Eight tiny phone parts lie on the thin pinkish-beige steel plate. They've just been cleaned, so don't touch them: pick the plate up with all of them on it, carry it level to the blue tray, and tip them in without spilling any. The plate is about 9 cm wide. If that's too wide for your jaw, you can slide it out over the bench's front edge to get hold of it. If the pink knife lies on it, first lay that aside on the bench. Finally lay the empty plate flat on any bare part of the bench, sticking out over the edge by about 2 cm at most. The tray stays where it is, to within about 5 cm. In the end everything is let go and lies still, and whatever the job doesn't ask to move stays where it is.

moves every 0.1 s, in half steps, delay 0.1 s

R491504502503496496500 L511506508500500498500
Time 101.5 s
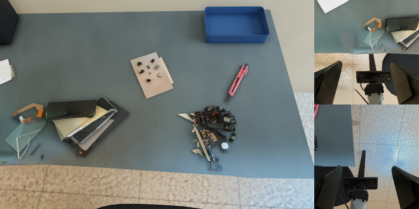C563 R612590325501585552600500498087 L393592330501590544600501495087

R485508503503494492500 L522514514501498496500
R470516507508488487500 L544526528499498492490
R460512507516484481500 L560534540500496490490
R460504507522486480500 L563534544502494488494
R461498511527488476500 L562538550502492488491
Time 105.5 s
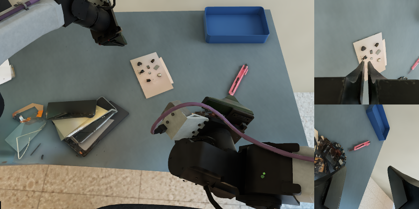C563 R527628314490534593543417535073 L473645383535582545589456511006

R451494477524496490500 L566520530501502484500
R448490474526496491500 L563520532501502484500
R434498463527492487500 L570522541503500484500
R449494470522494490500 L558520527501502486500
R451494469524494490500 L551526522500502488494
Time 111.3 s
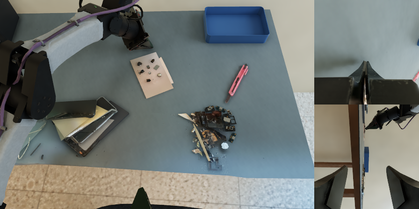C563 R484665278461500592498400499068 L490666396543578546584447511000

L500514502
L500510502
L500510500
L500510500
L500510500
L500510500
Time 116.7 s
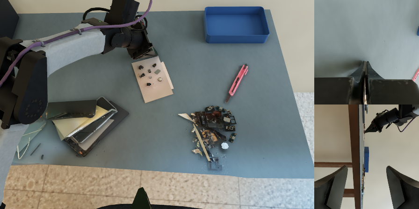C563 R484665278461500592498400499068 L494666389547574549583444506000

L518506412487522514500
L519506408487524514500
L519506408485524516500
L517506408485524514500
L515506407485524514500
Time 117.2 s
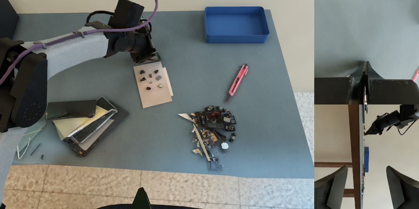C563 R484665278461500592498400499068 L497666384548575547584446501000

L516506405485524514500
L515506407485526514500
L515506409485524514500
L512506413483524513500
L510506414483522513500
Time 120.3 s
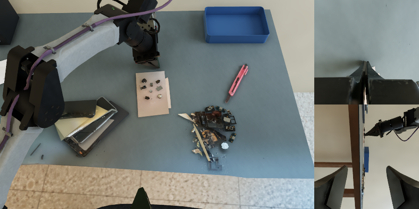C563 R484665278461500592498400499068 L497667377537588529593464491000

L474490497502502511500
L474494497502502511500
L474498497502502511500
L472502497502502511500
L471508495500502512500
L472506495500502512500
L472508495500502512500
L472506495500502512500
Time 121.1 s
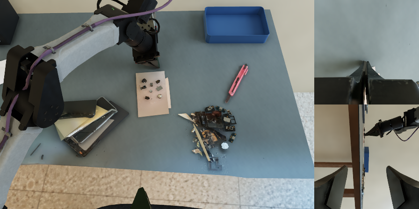C563 R484665278461500592498400499068 L497667377538588529593464491000

L472506495500502512500
L472506495500502512500
L472506495500502512500
L472506495500502512500
L472506495500502512500
L463506493500502512500
L453506491500502512500
L441506487500502512500
L432506485500502512500
L424506482497502514500
L423506478495502515500
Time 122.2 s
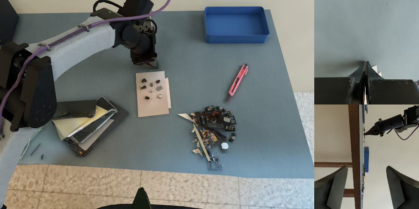C563 R484665278461500592498400499068 L495667377540586532592461489000

L444504471495502517500
L462504462495500517500
L478506453495500517500
L488504445494500519500
L493506440492500519500
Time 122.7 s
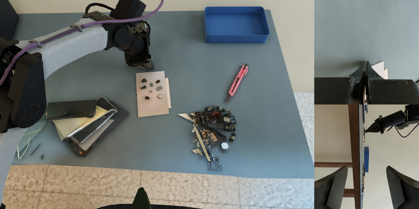C563 R484665278461500592498400499068 L492667376540585533591461489000

L505506432491500517500
L504506421489502514500
L506506414488504512500
L502506411486504512500
L500506411486504510500
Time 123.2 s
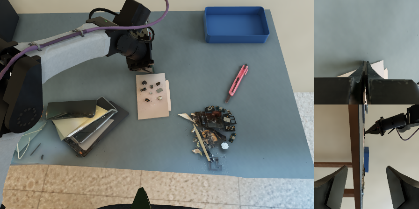C563 R484665278461500592498400499068 L492666372536586536593465490000

L496506410486504510500
L495506407486504510500
L495506407486506510500
L495506407486506510500
L494506422486504510500
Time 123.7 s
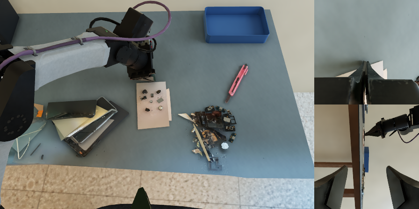C563 R484665278461500592498400499068 L493666364536586537593465490000

L494506424484504509500
L493506426486504510500
L492506423486506510500
L491506425486506512500
L491506427484506511500
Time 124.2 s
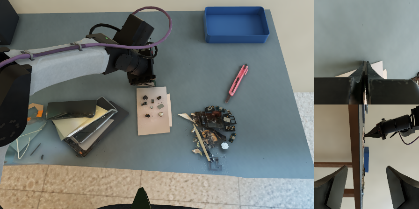C563 R484665278461500592498400499068 L493666360536586537593465490000

L489506427484506511500
L490506425484506509500
L488506421484506511500
L489506427484506511500
L488506435486506512500
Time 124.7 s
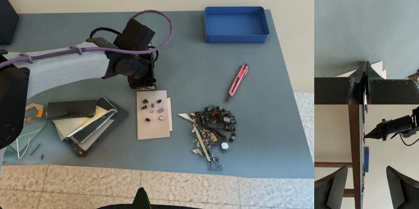C563 R484665278461500592498400499068 L494666357536586537593465491000

L487506439486506510500
L487506441486506510500
L487506441484508511500
L487506441484508511500
L487506441484508511500
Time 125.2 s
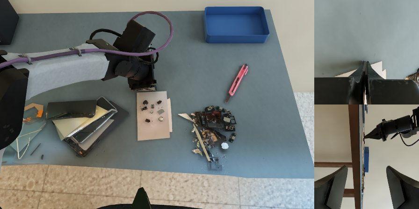C563 R484665278461500592498400499068 L494666357536585538593465491000

L487506441484508511500
L487506441484508511500
L488506435484508511500
L487506428484508511500
L487506418484508511500
L487506408484510511500
L487506404484510511500
L487506404486510512500
L487506406486510512500
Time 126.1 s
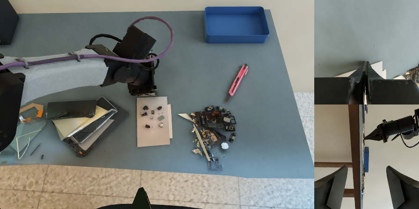C563 R484665278461500592498400499068 L494666351536586536593465490000

L487506408486510512500
L486506410486510512500
L484506412486508510500
L484506410488508510500
L484506412488508510500
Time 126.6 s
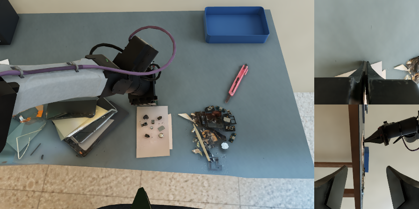C563 R484665278461500592498400499068 L495666344537586535593465488000

L484506412488510512500
L483506414486508512500
L482506411486508512500
L480506411486508512500
L478506421486508512500
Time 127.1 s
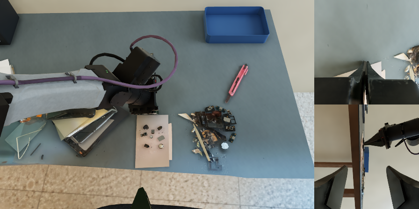C563 R484665278461500592498400499068 L495666336538586535593465486000

L479506425488508512500
L479506427488508510500
L477506425488508510500
L478506433486506512500
L477506437486506512500
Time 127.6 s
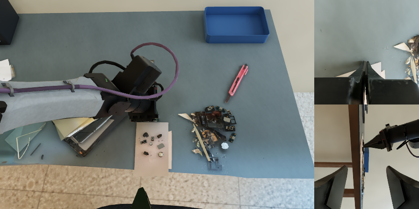C563 R484665278461500592498400499068 L496666331538586534592465484000

L477506437488506512500
L476506431488508512500
L477506429488508512500
L476506434488508512500
L476506443488506512500
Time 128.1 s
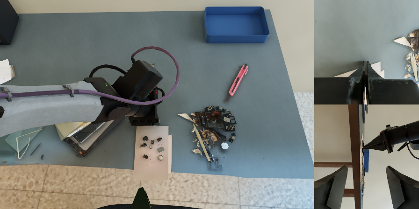C563 R484665278461500592498400499068 L496666329538586534592465484000

L475506447488506512500
L475506449488506512500
L475506449488506512500
L475506449488506512500
L475506449488506512500
L475506449488506512500
R501510518500508498500 L482504464490504508500
R501520537500512498500 L490504480495502505500
R503520547500516500500 L495496495498502502500
R505516548500516498500 L501488508500500498500
R504508531500512500500 L503464517503500496500
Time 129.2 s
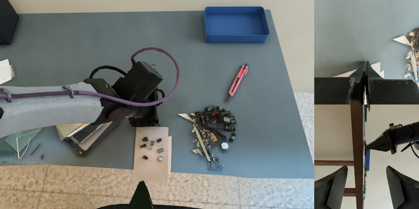C563 R485667284465500594497400499068 L496666328539586534592465484000

R501502514500508500500 L505438525505500493500
R499502504500504500478 L504410531508502489500
R500502500500504500478 L503382537513502486500
R500502500500504500487 L508376534515504484500
R500502500500504500483 L488370532515504486500
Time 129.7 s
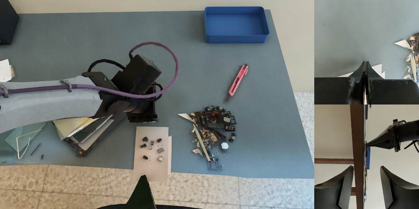C563 R485668287468500595498400499047 L494664331536587534593467487000

R500502500500504500483 L467366535514504488500
R500504500500502500490 L457372535514504490500
R502504500500502498488 L448378537514504492500
R502502500500502498488 L444386530513506496500
R500500500500502500492 L440390529511508498500
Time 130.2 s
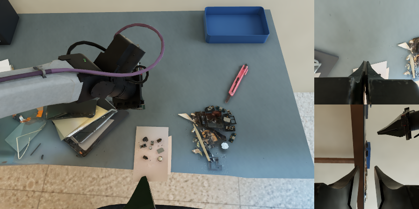C563 R485668286469500595498400499023 L485656337533587536594469489000

R498500500500500500490 L433388530513508498500
R500500500500500500491 L431388530513508498500
R500500500500500500495 L434390526513508498500
R500500500500500500491 L432390526512508500500
R500500500500500500491 L432392526512508500500
